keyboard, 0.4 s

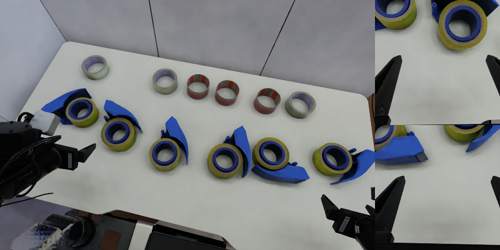R 361 532 51, 17 73 66, 97 0 -25, 96. L -287 532 199, 16 73 67, 97 -1 -23, 97. Camera 690, 0 91 42, 100 0 0

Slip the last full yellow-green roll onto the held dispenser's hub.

R> a1 r1 s2 q1
